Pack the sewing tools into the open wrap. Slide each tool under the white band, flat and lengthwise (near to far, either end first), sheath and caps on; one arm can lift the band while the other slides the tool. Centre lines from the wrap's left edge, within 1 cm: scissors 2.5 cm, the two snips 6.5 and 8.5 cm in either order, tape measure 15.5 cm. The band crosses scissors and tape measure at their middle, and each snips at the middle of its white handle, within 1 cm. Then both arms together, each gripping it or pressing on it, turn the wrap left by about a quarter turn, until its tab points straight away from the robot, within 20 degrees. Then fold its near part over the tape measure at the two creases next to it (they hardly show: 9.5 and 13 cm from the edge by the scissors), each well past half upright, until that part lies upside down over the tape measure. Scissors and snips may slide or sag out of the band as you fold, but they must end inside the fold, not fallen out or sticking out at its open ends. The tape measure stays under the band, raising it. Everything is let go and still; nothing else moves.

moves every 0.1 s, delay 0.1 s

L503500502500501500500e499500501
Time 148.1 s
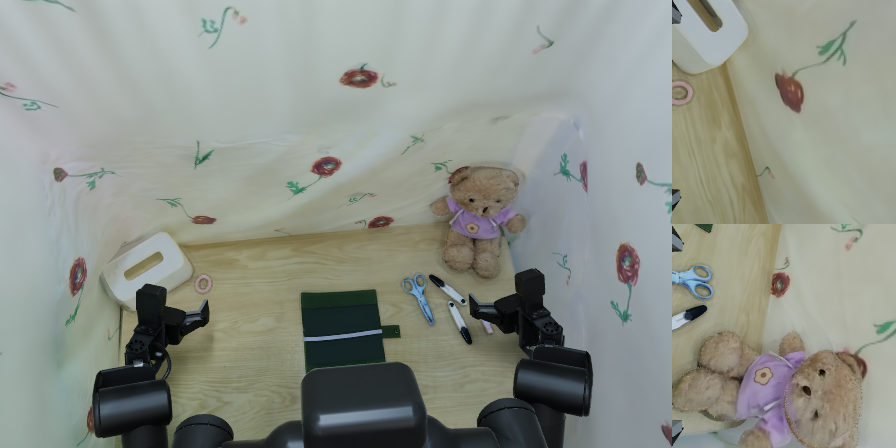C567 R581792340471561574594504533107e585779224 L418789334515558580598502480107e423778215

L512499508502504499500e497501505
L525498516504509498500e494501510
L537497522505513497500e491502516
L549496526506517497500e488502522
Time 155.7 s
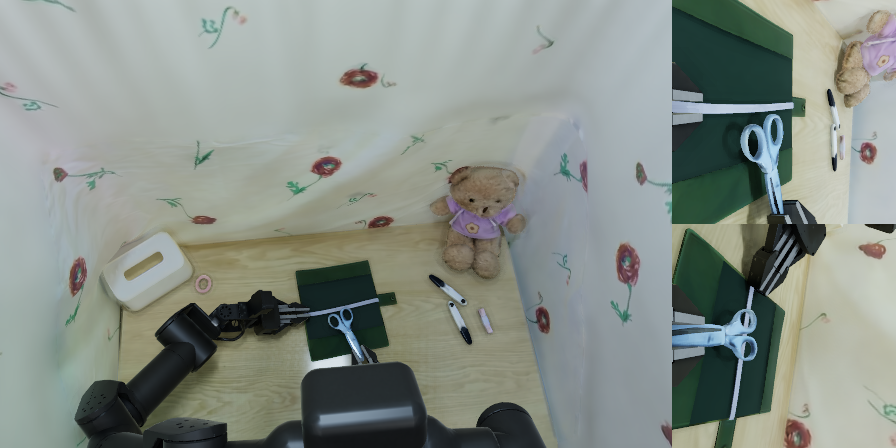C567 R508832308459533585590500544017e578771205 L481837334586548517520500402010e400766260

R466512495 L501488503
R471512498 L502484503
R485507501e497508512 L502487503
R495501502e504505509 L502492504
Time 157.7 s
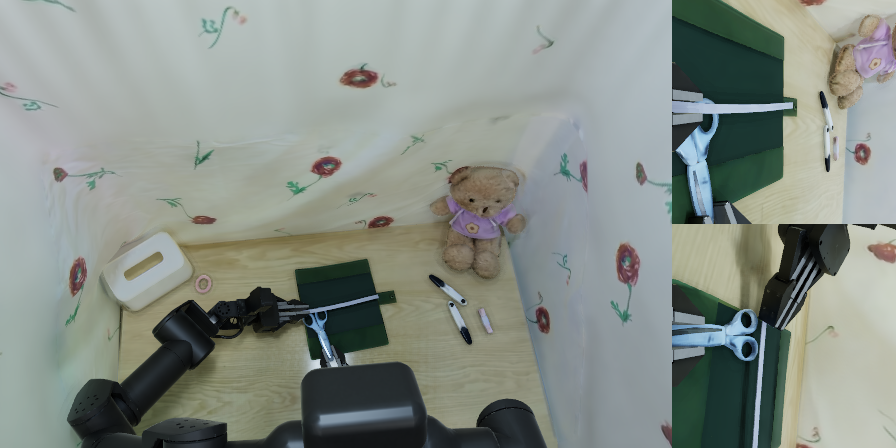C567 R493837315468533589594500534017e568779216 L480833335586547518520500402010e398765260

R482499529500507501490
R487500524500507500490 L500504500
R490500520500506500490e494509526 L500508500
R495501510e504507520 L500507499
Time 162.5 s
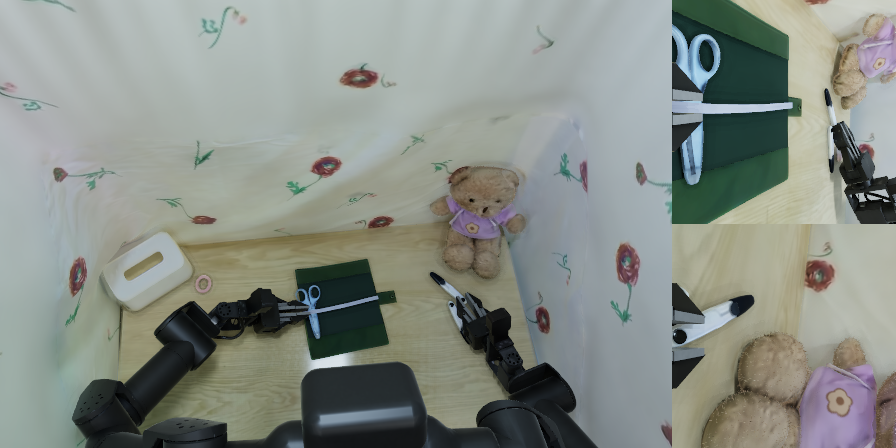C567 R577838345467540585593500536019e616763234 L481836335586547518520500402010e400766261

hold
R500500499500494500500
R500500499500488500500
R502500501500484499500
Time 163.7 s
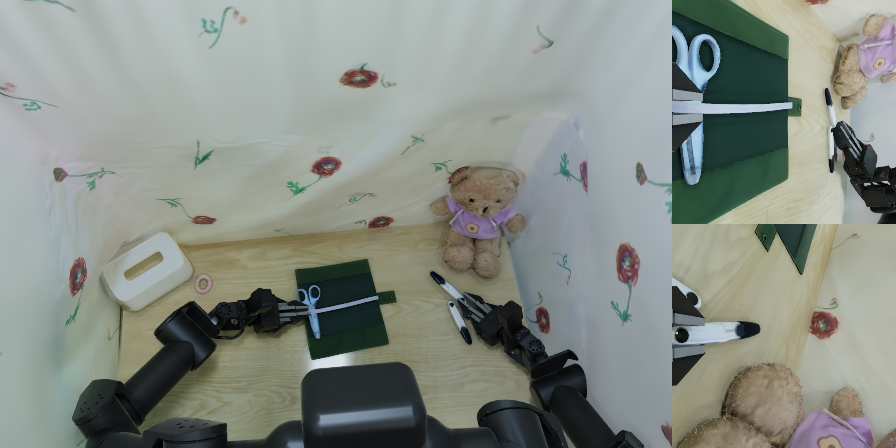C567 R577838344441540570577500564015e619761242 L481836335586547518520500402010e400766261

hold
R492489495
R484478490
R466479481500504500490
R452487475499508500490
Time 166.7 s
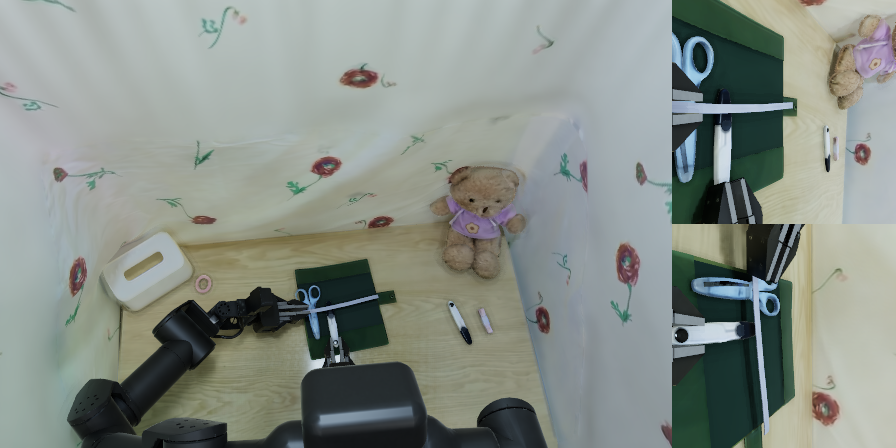C567 R498837321491541591599500510015e568783224 L481833335586547518520500402010e398765260

R495499531e500509529 L500503500
R497498526e505507529 L500505500
R498498514 L501504499
R499499505 L501502499
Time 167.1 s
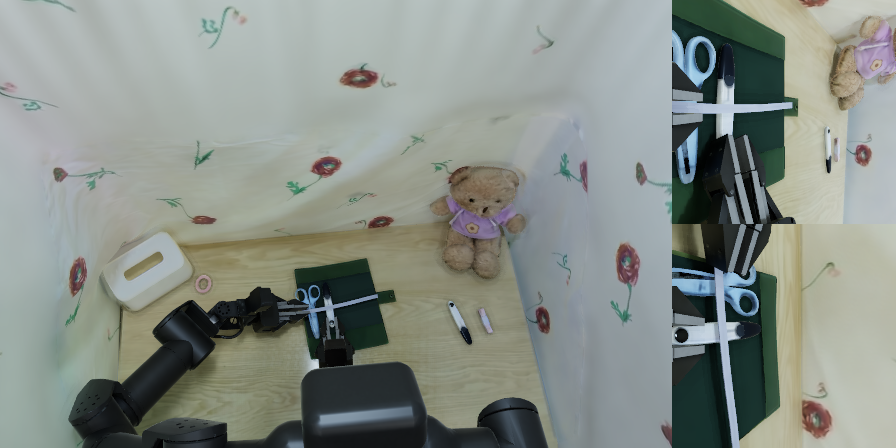C567 R496837330491540591600500510015e567785233 L480834335586547518520500402010e399765260

hold
hold
L501501499
L501501499
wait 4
R500500499
R500500498
R500500498500500500514e509501509 L500501500
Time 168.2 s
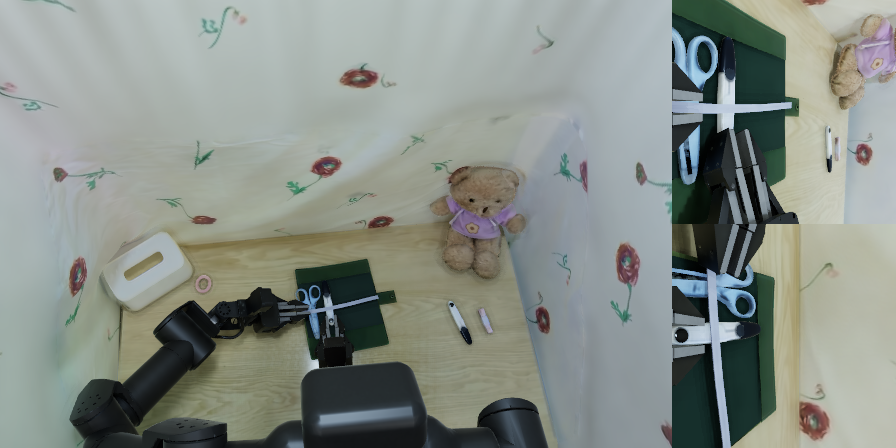C567 R496837330491540591599500510015e568785234 L481834335586547518520500402010e399765260

R500500498500500500508e511501512 L500503500
R502488492500499500506 L500502500
R503477483
R525480481500497501500
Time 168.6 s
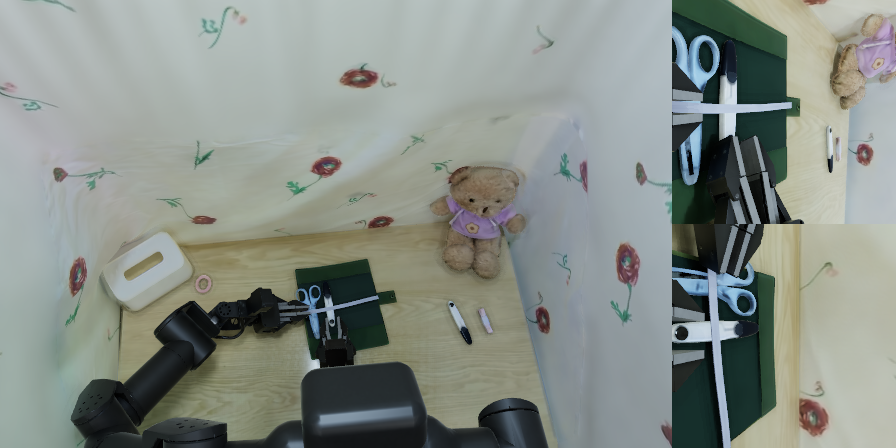C567 R497835328491541591600499510022e573785236 L481835335586547518520500402010e399766261

R547488485500495501500e555484486
R564497490500494499505
R563497493501494500505
R565500494501494500506
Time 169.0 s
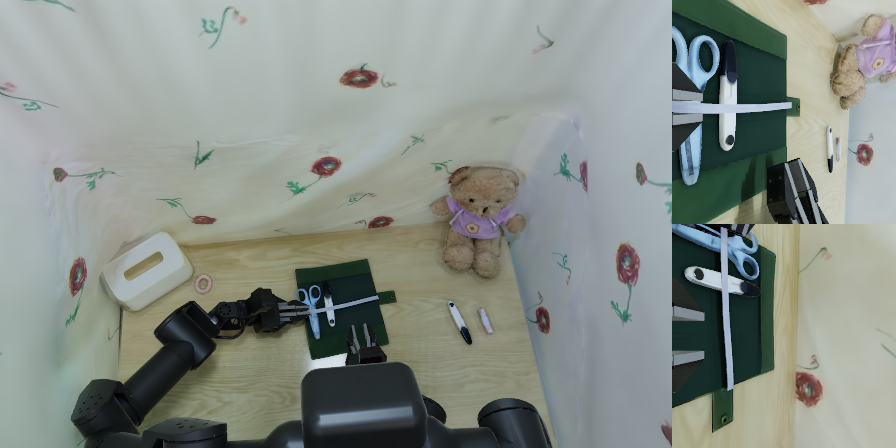C567 R519831323483541590598500518026e595776231 L481835335586547518520500402010e399766261

R565500493500494500500
R565500493500494499505e544463490
R565500493500494499500e538462491
R566502492500495499505
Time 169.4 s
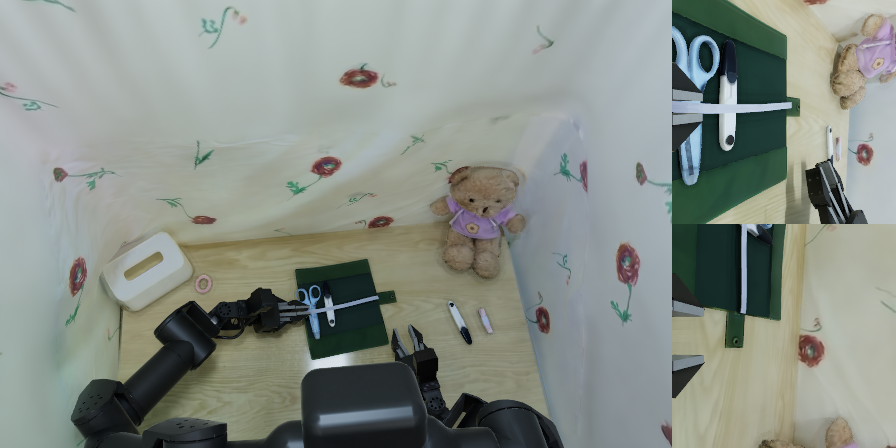C567 R541831322476540588597501526030e613765230 L481835335586547518520500402010e399766261

R567503493500494498500
R563503492499494499505
R560502493499495499500
R547502494500496499500e512480500
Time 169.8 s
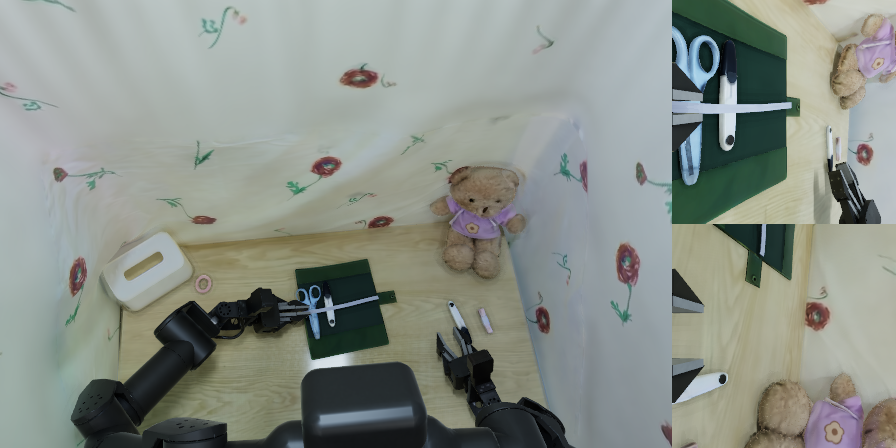C567 R570831321469540586594501534036e625750232 L481835335586547518520500402010e399766261

R536503495500497499500e506487498
R518502496
R506501498
hold
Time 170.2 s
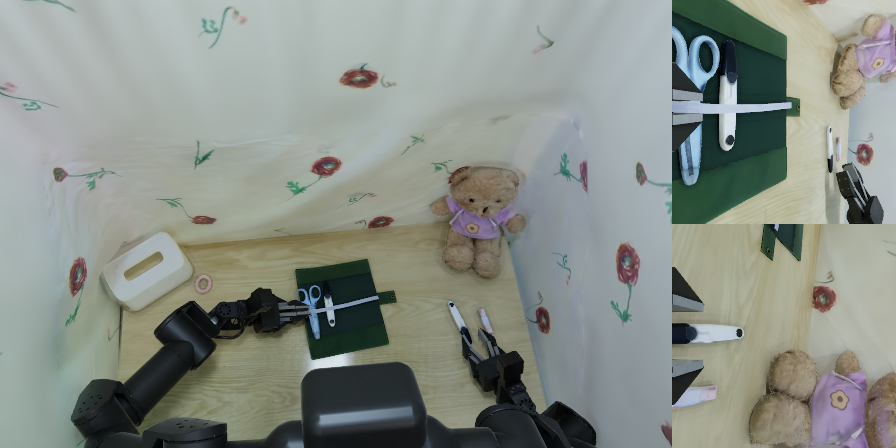C567 R579832320467541585593500536037e628746232 L481835335586547518520500402010e399766261

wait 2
R497508504500499500500
R496516509500498500500
R498516510
R499512508
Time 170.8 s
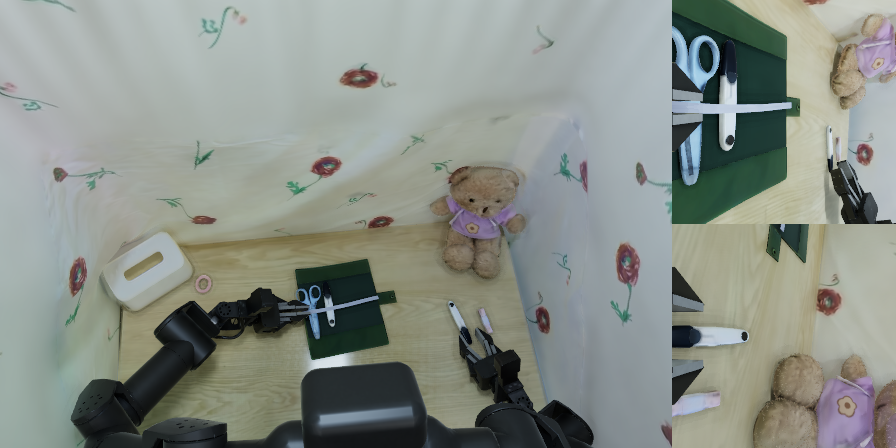C567 R578836322466541585593500538037e626749232 L481835335586547518520500402010e399766261

R499507503500500500464
R499503501500500500464
R499500500500500500475
R499500500500500500484
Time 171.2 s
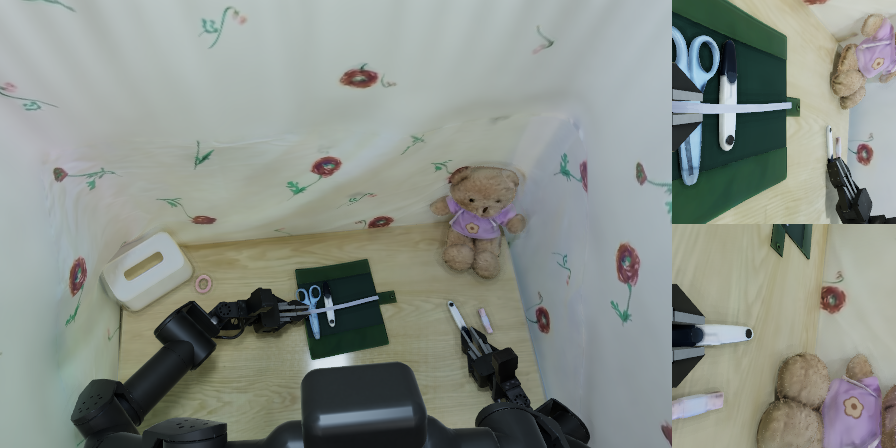C567 R578838323466541585593500537018e624752232 L481835335586547518520500402010e399766261

R499500500500500500484
R499500500500500500484
R495487499
R490473499
R467478496500502500490
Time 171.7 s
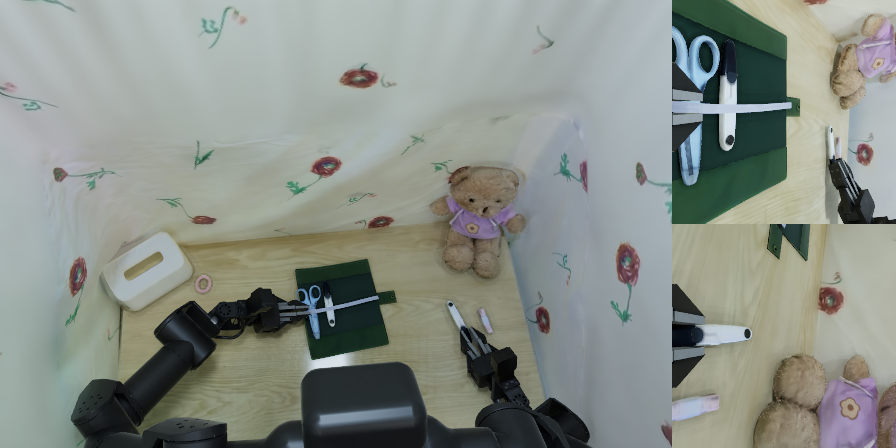C567 R577835323466541585593500537018e625751232 L481835335586547518520500402010e399766261

R445491493500504500490
R431497490500505502490
R432496493501505502490e465535478
R432497494500505502490e459536477
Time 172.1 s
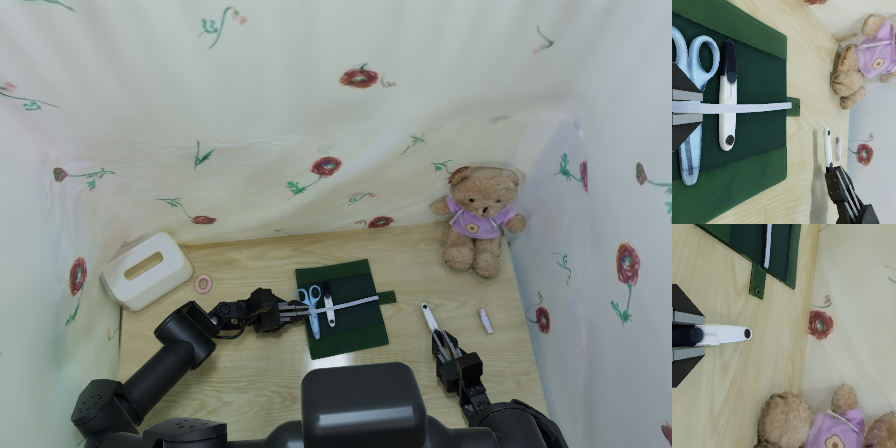C567 R553831319472541587595498532018e618757227 L481835335586547518520500402010e399766261

R433497494500506502490
R432497494501506502490
R432498493500506502490
R436504493500505501490
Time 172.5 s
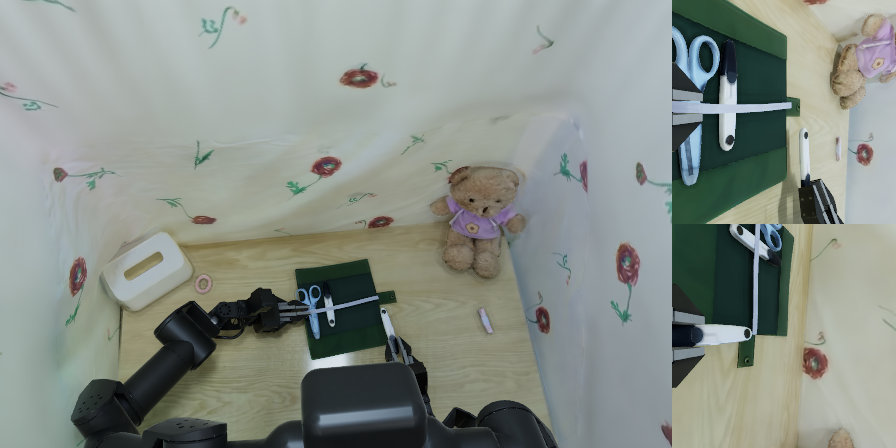C567 R526831315479541589597499523018e600770221 L481835335586547518520500402010e399765260

R440508494500503501490
R452516496e453518499 L500496500
R462519498e461514503 L500493500
R481514499 L500494501
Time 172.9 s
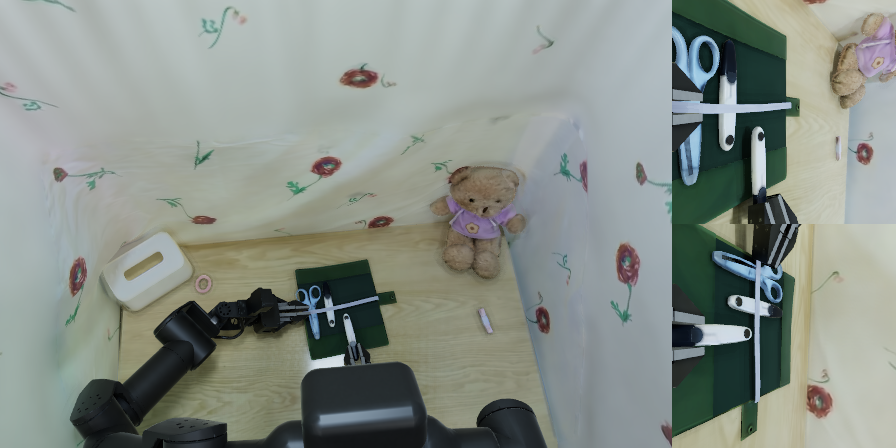C567 R508835312481540590598500521018e585777219 L481834335586547517520500402010e399765260

R494505501 L500497501
hold
L500499501
hold
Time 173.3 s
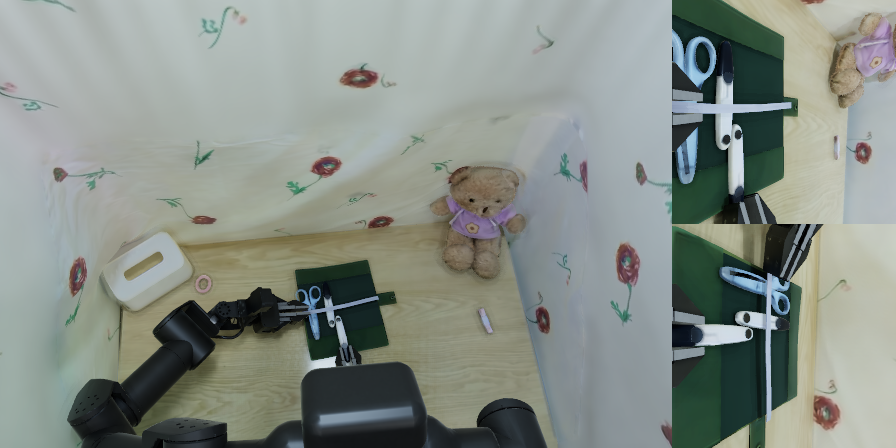C567 R505837312481541589598500521018e580779220 L481833334586547517520500402010e398765260

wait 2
R499500509500502500490
R497500519500503500490
R496500528
R496500531
R496499527e498508524 L500502500
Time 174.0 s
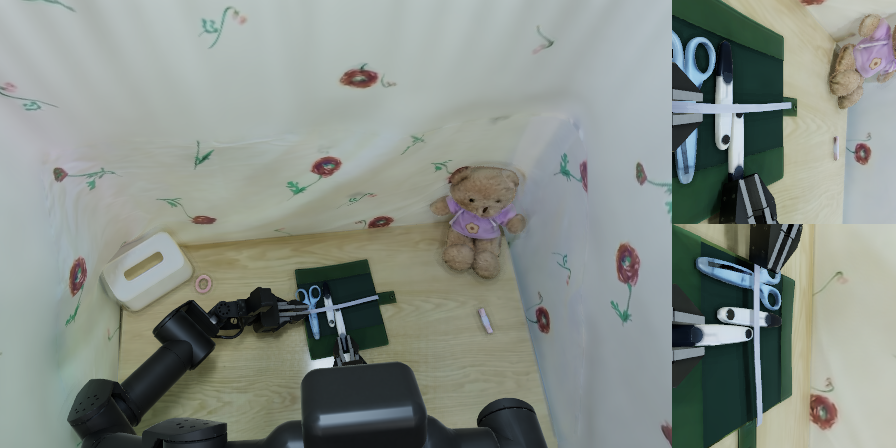C567 R503837321484541590598500518018e577782224 L481833335586547518520500402010e398765260

R497499521e501507523 L500505500
R498499512 L501504500
R499500504 L501502499
hold
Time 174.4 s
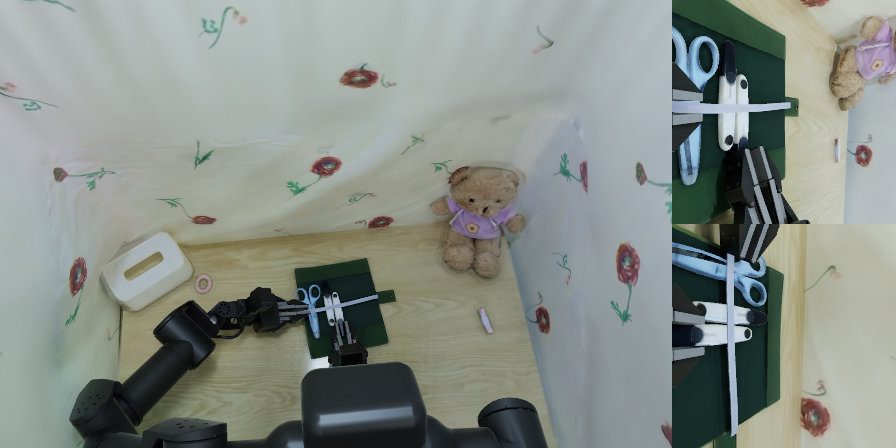C567 R502837327484540590598500518018e576783230 L480834335586547518520500402010e399765260

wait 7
R500500500500500500514 L500501500
R500500500500500500508 L500502500
R502490492500500500506
R505479483
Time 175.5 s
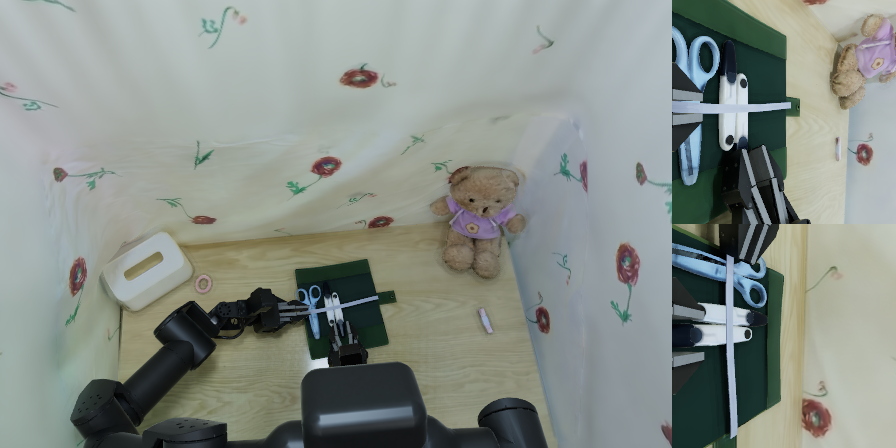C567 R502837326484541590598500518025e578783229 L481835335586547518520500402010e399765260

R525481483e533488489
R544488488e544483490
R559495495500499499500
R560497497
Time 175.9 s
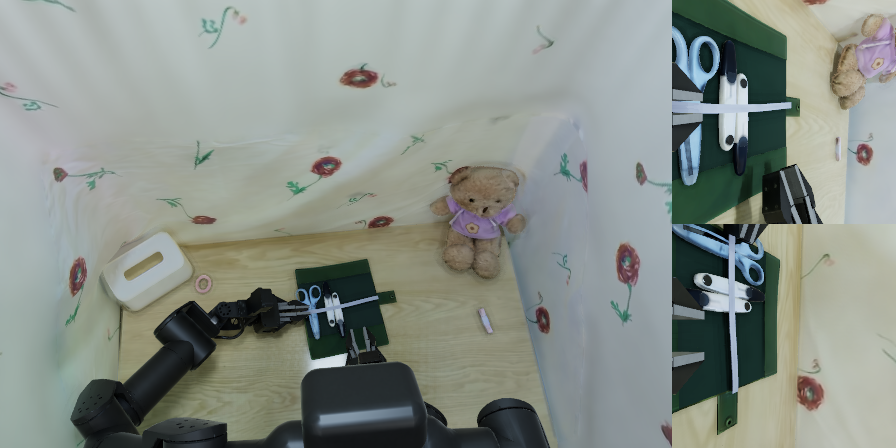C567 R515831321483541590598500518025e590778226 L481835335586547518520500402010e399765260

R563500499501499499500
R562500498501498500500
R563501498500498500505e534470490
R562500498500499499505e529470490
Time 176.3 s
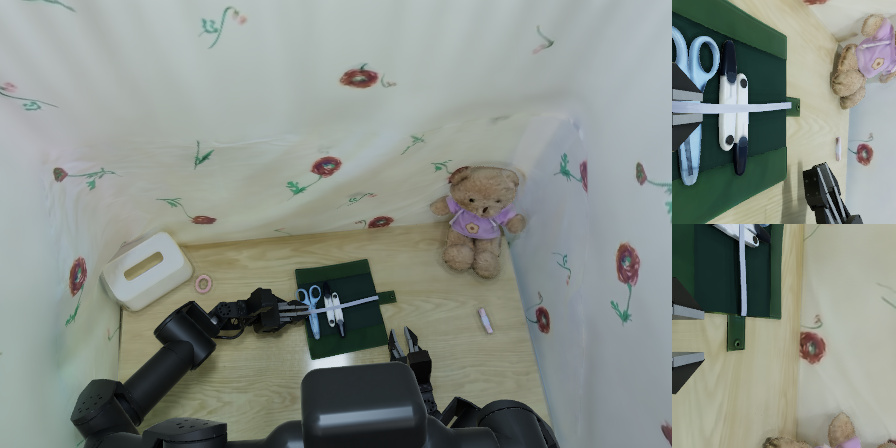C567 R539831322481540589598501521026e607767225 L481835335586547518520500402010e399765260

R563500497500500499505
R564501497
R564502497500498499500
R563503497
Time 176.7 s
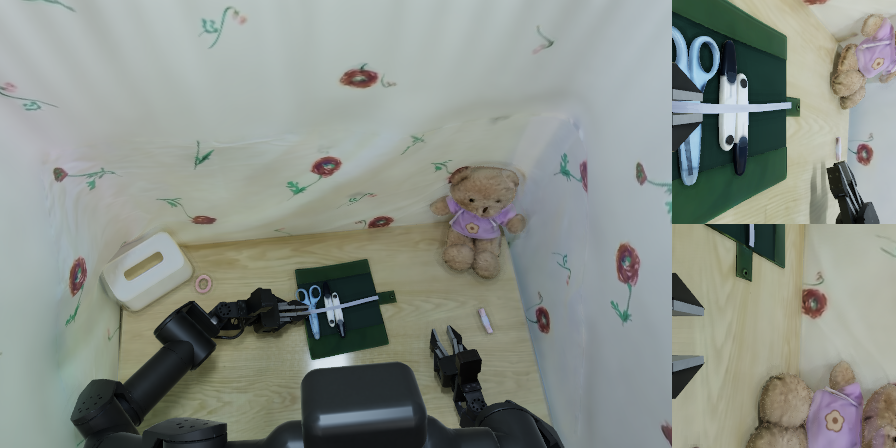C567 R567831322479540589598501522031e619755224 L481835335586547518520500402010e399765260

R560503498e513479497
R556502498499499499500e509483496
R545501497
R535501498
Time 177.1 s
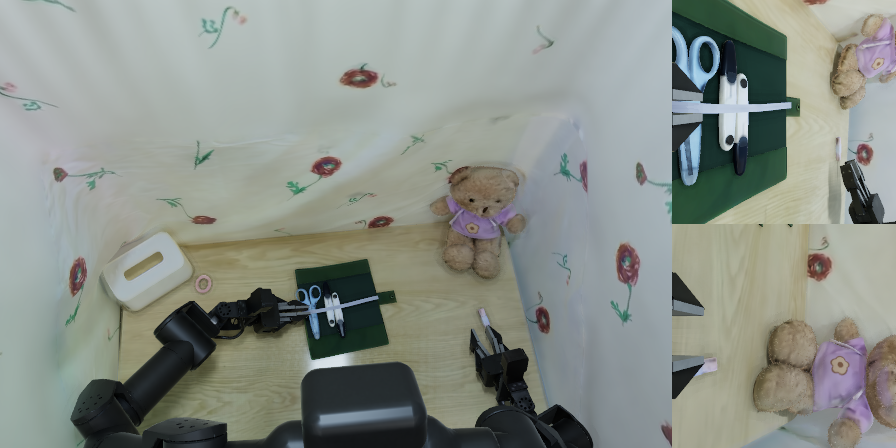C567 R587831323478541589597501523031e624748225 L481835335586547518520500402010e399765260

R517501498
R506500499
hold
hold
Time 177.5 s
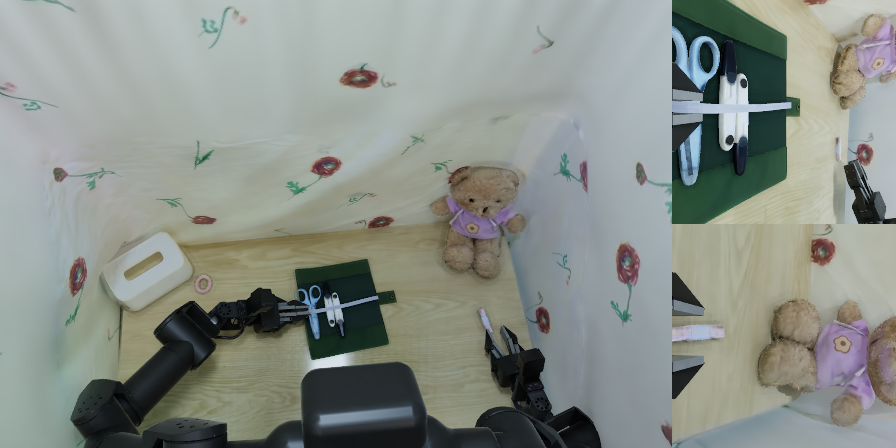C567 R593832323479541589597500523031e625747225 L481835335586547518520500402010e399765260

hold
R498507506501496500500
R497516512501493500500
R499516512500496500500
R500512508
R499506504500500500470
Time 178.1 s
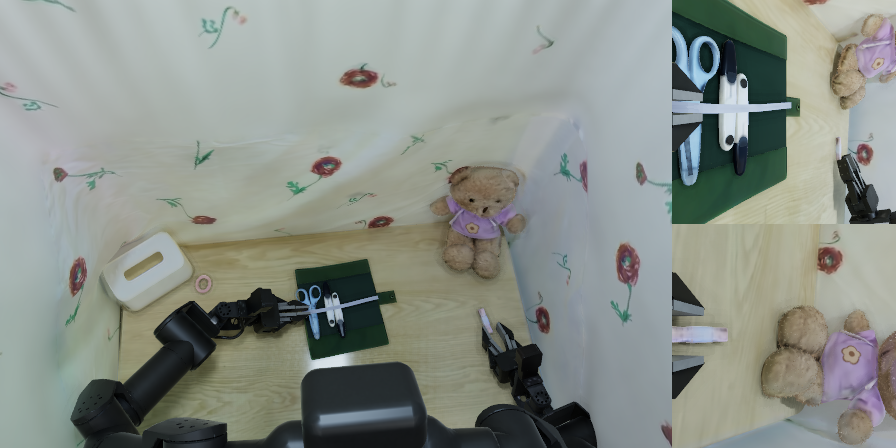C567 R592837326473541587596500529031e623751227 L481835335586547518520500402010e399765260

R499503501500500500470
R499501500500500500480
R500501500500500500490
R500501500500500500490
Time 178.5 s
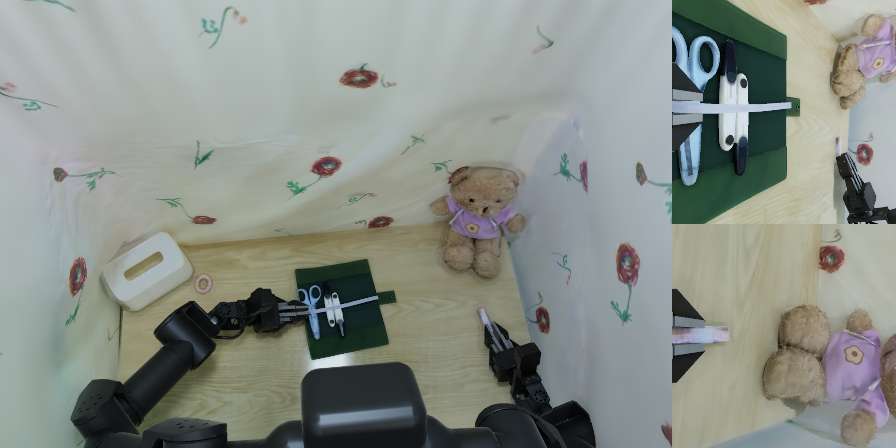C567 R592838327473540588596500529012e623751227 L481835335586547518520500402010e399765260

R500501500500500500490
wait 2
R495488499
R491474499
R467477502500501500490
R446489502500502500490
R432495503501502502490e478525488
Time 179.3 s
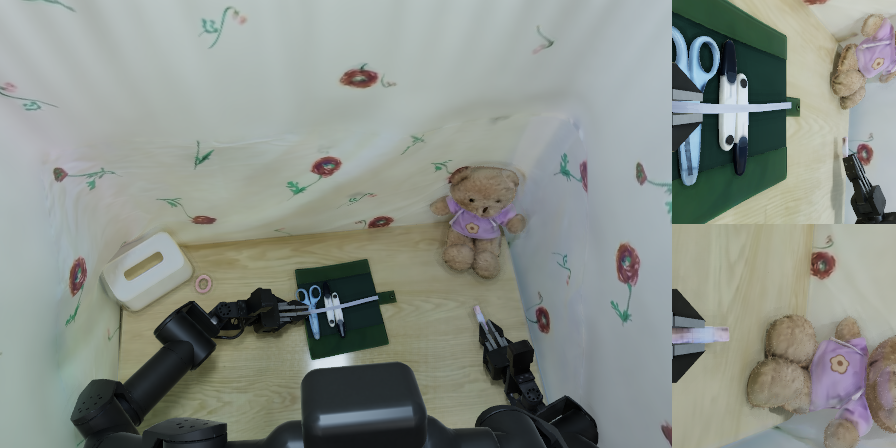C567 R584832326475542587596499528012e624749227 L481835335586547518520500402010e399765260

R433495505501503502490e472531487
R433495506501504502490
R433495506501503501490
R432495506501502501490
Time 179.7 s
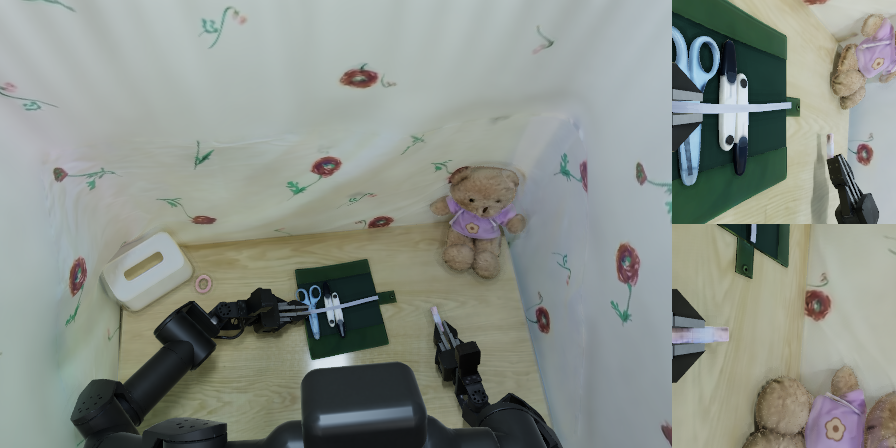C567 R558832326479542588597499524012e613760223 L481835335586547518520500402010e399765260

R432495506501503502490
R436500505501503502490e452531497
R440505504e450528498
R455514501 L500497500
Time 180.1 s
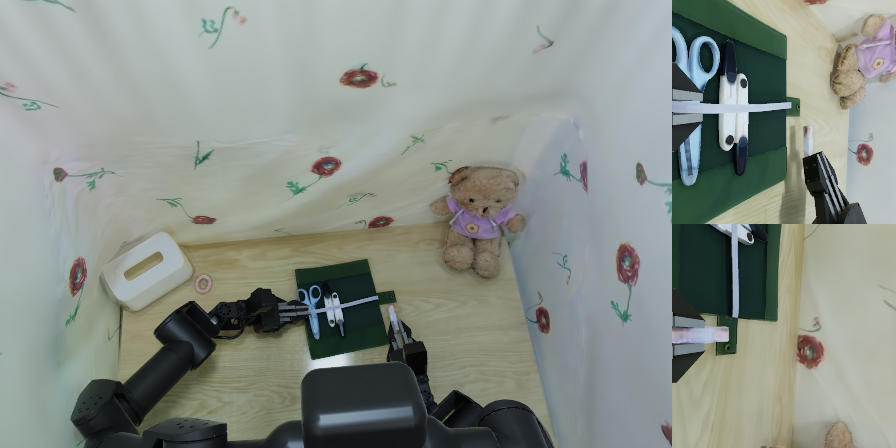C567 R532832326481541589598499521012e598772222 L481835335586547518520500402010e399765260

R465518501 L500493500
R483512501 L500494500
R494502501 L499497501
L499498502
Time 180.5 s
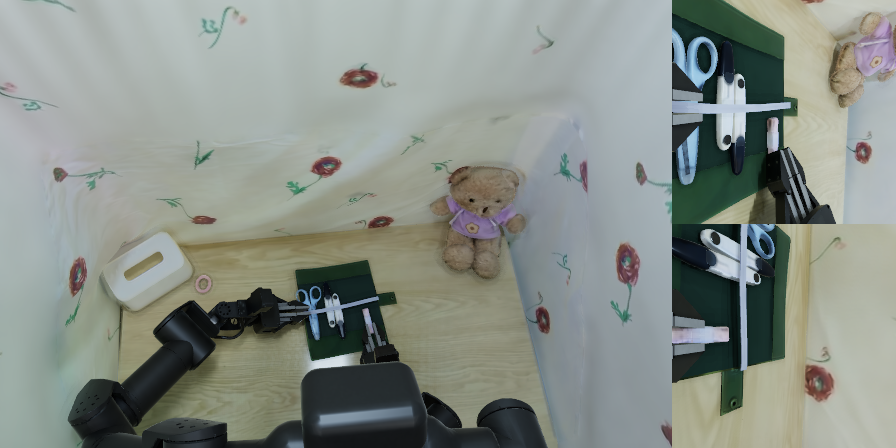C567 R520837326481541589598500521012e587778222 L481834334586547517519500402010e398765260

L499498502
L499498502
L499498502
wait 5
R498500514
R496500527500501500490
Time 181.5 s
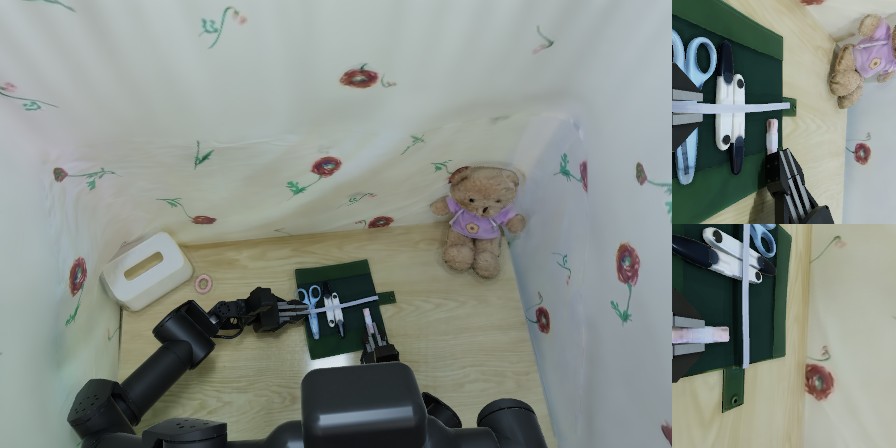C567 R520837327481541589598500520012e586779224 L480833335586547518520500402010e398765260

R496500532 L501503500
R496500530 L501505499
R498500518 L501504499
R499500507 L501502498
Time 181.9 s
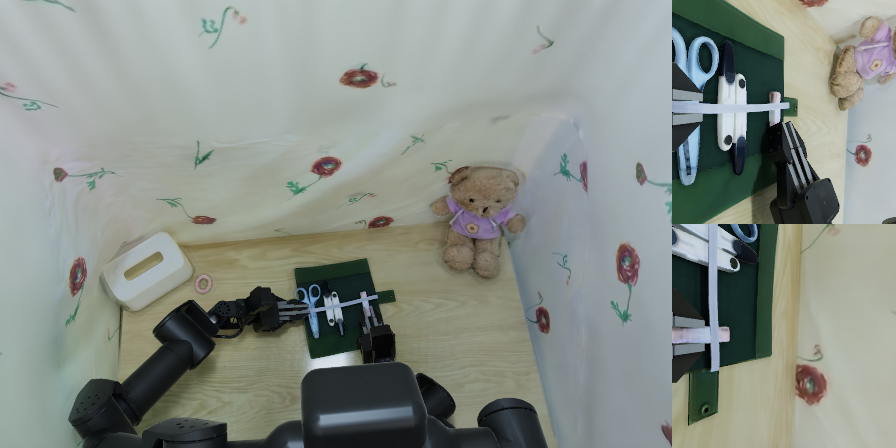C567 R518837338483541590598500519012e583782229 L480834335586547518520500402010e399765260

L501502498
L501502498
L501501498
L501501498
L501501498
L501501498
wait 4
R500500501
R499500503
R499500503500500500514 L500502500
R500500502500500500508 L500503500
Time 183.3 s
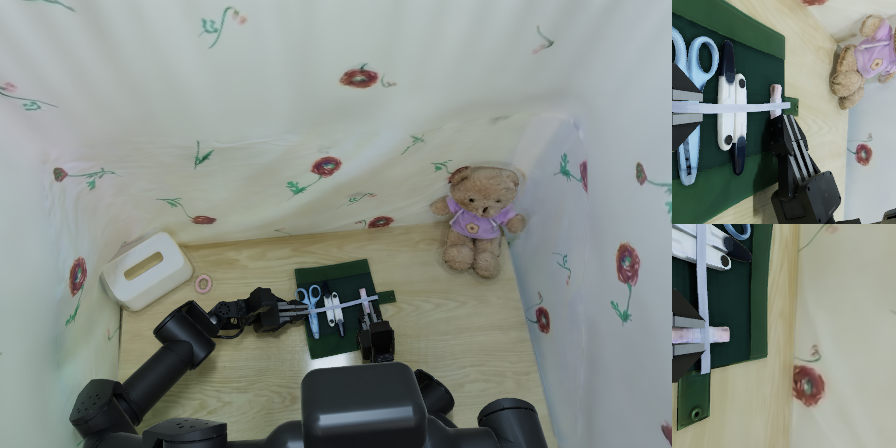C567 R518837339482541590598500519012e582782230 L481834335586547518520500402010e399765260

R502497492500500500505e509497499 L500502500499500500514
R503494483e514494493 L499500501500500500506
R506494475501500500494 L498504501
R509496470502500500494 L496508501
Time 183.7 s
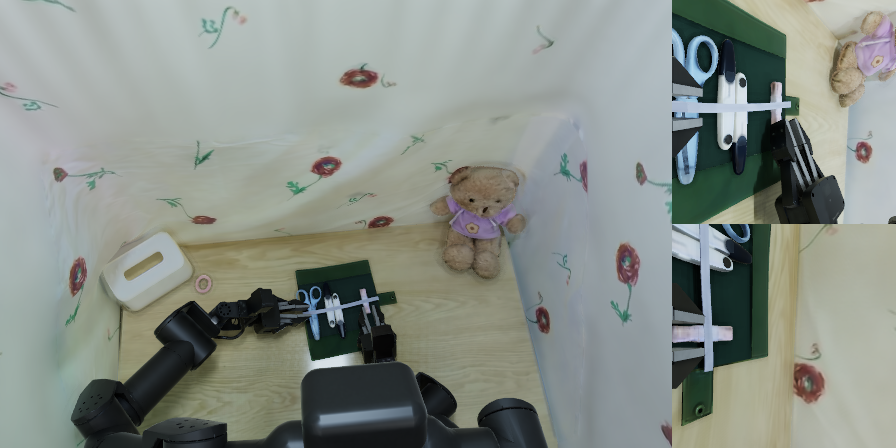C567 R519835334482540590598500519017e586780228 L481835335587547517519500402016e400766261

R513499468502499500491 L497508501
R514500468501499500493 L498507501
R512503474501499500489 L499504501
R510505479501500500493 L498503501
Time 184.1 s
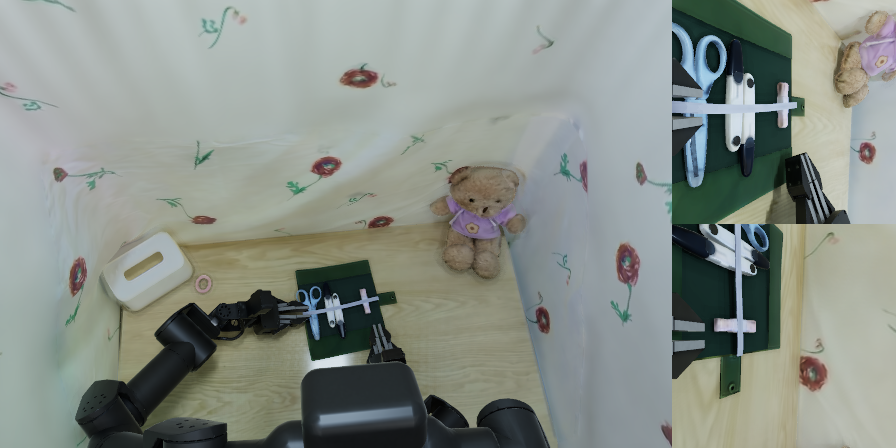C567 R524835324481538591598500520004e591776223 L480837334587547517519500402015e401767261

R506509488 L498502501499499500485
R502511494 L498502501499499500485
R501506500500497500500 L497502497500495501491
R502503502500493500500 L496502492500491501491
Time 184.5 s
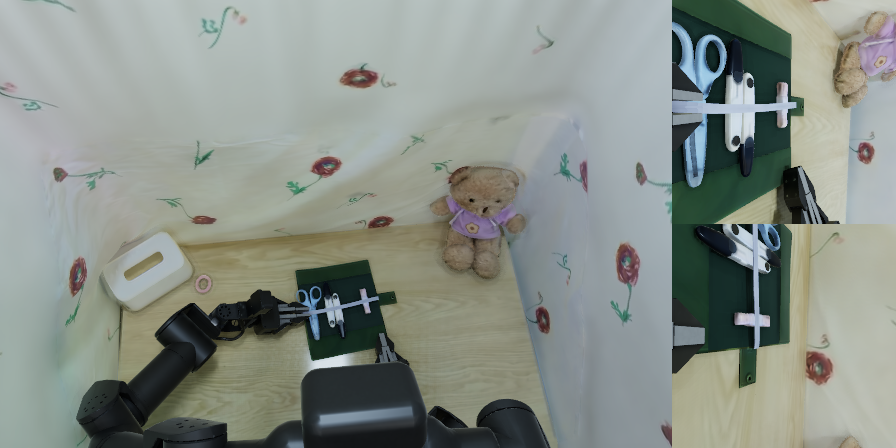C567 R526837320481537591598500521000e593775221 L481837334587546518521500402010e400767260

R505503504499489499500 L495502482499487501491
R505503506499487499500e517494508 L495502477499483500491
R504503507499487499500e516495510 L495502473499482500491
R503503507499487499500 L495502472498483500491
